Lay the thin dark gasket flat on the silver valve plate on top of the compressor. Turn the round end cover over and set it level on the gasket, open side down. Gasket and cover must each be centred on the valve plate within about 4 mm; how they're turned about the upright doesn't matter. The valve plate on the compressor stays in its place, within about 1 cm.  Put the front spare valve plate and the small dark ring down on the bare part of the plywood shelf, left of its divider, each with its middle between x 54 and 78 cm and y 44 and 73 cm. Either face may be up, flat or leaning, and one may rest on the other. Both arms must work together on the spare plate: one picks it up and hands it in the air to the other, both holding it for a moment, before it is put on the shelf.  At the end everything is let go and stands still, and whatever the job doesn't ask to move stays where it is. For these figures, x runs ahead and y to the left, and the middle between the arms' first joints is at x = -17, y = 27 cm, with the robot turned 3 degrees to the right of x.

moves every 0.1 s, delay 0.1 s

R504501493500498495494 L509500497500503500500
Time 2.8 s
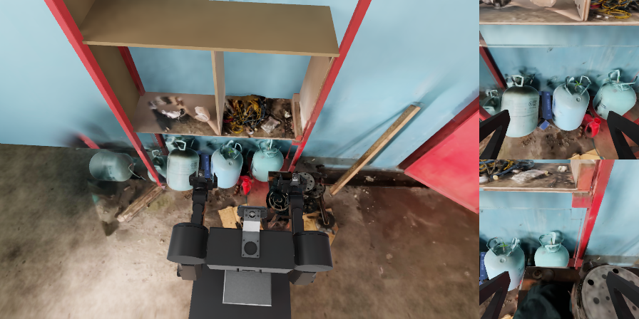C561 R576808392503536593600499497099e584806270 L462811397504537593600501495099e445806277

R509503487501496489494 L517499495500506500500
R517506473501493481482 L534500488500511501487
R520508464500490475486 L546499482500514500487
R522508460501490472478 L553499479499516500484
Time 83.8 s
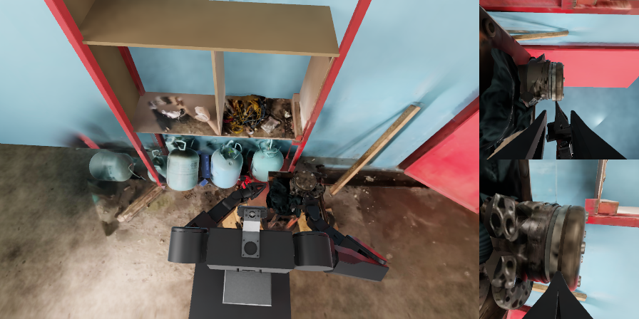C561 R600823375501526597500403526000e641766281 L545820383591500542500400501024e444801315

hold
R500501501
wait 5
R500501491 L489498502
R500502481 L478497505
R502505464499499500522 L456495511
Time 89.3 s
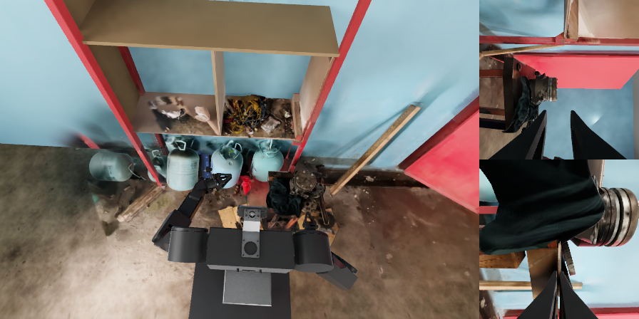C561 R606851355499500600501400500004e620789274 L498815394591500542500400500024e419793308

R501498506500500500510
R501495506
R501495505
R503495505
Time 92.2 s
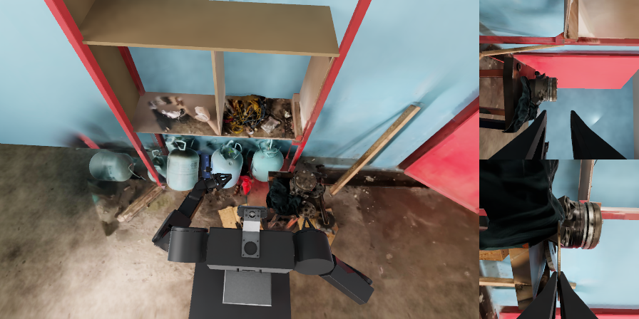C561 R594836344495502600498400502003e629779263 L498815394591500542500400500024e419793308

R442466513502489503498
R440476517502489503498
R439486523501489502498e484519513
R434486529502489504498
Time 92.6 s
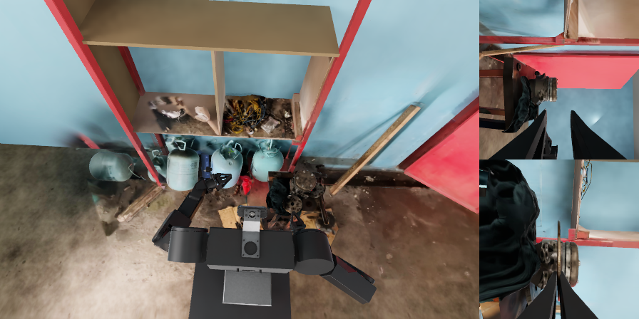C561 R576829350483504599496400503003e629779265 L498815394591500542500400500024e419793308

R436487531503489504498
R439489534503488503498
R444492537502488502498
R446496539501489501498
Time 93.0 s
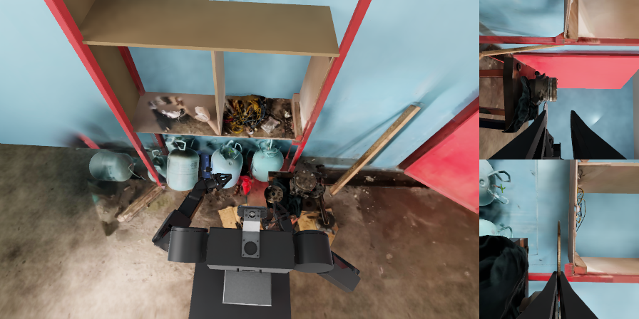C561 R553825363467501595499400501003e621788275 L498815394591500542500400500024e419793308

R452501544500489501498
R455503546500489501498
R458503549501490500498
R459504548500490500498
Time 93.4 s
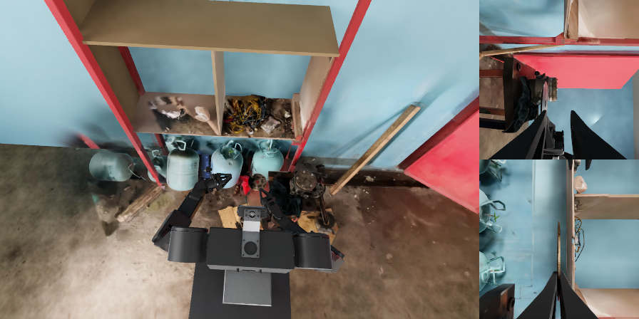C561 R532823384450499587500400499003e610794294 L498815394591500542500400500024e419793308

R468506537499492499498
R478506526499495499498
R489507510
R493505503
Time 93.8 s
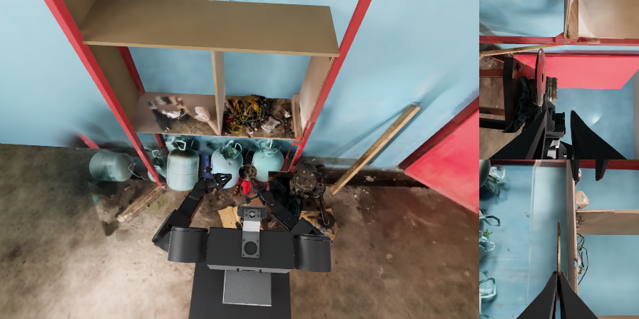C561 R524824395444500583499400500003e602795306 L498815394591500542500400500024e419793308

R495503499
R495501499
R495500499
R495500499
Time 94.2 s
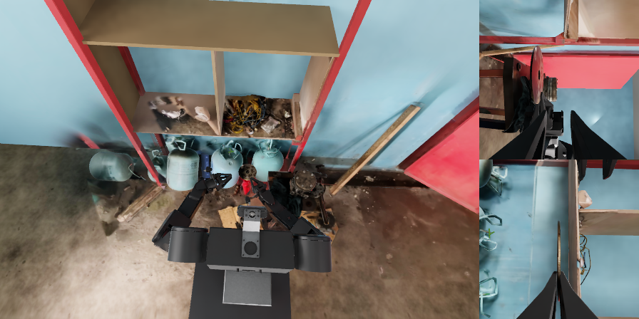C561 R524825395444501583499400501003e602795307 L498815394591500542500400500024e419793308

R496500499
R497499500
hold
hold
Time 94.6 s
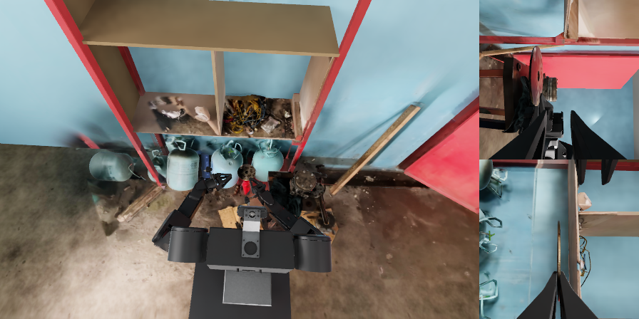C561 R522825395443501582499400501003e601796307 L498815394591500542500400500024e420793309

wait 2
L505508503
L511516507
L515522510
L515518512e526510510
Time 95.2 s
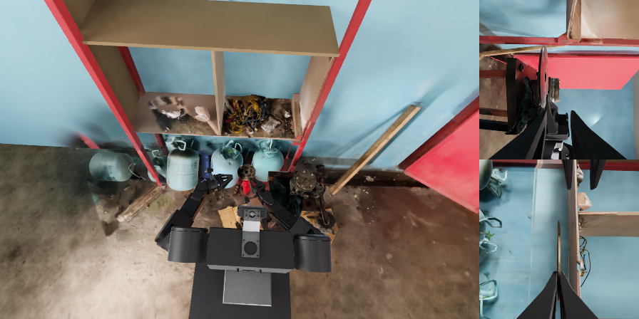C561 R522825395443501582499400500003e601796307 L501820395591499542499400500024e424795310

L511514511e522508508
L509506512
L507502511
L507498511
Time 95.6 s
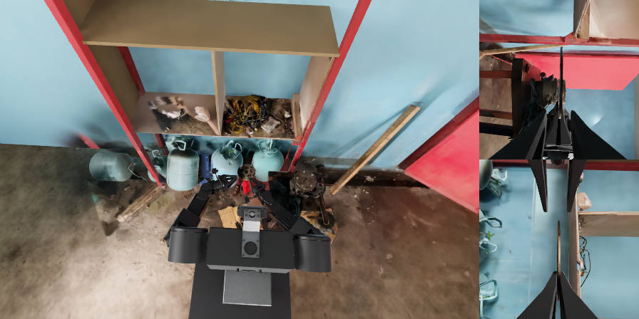C561 R522825395443501582499400500003e601796307 L506825397591500542500400502024e431797312

L507497507
L507497506
L507498505
L508497507
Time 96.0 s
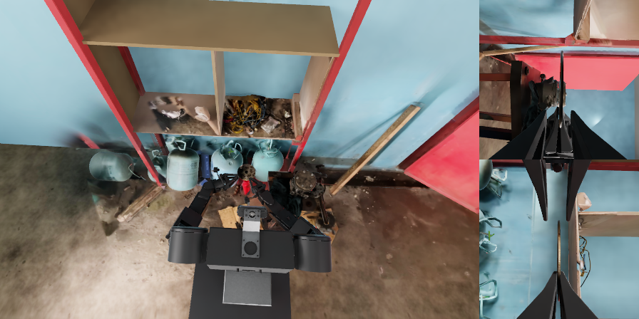C561 R522825395443501582499400500003e601796307 L508825399591500542499400502024e433797314

L509496507
L508497506
L505498504
L502498503
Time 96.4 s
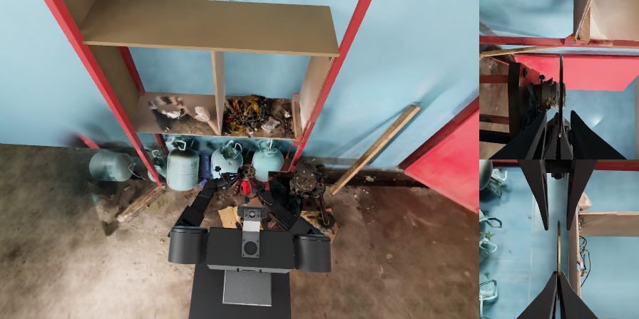C561 R522825395443501582499400500003e601796307 L510825400591500542499400501024e434798315

L501498503
L501497502
L502497502501500500476
L501497502501500500476
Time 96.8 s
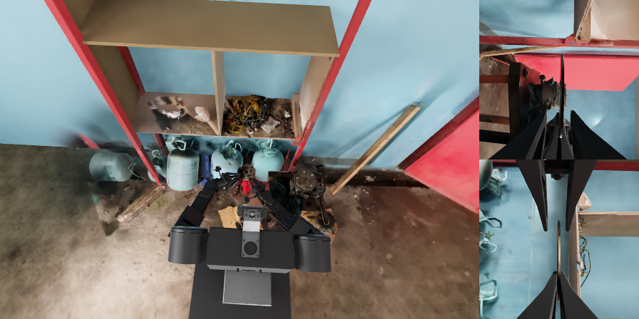C561 R522825395443501582499400500003e601796307 L510825400591500542499400501017e434798315

L501498502501500500489
L501499501
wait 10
R500500500500500500518
R500500500500500500518
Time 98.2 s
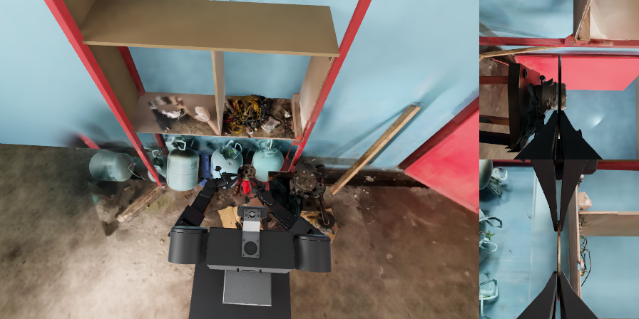C561 R522825395443501582499400501006e601796307 L510825401591500542500400501003e434798316

R501500500500500500514
hold
hold
hold
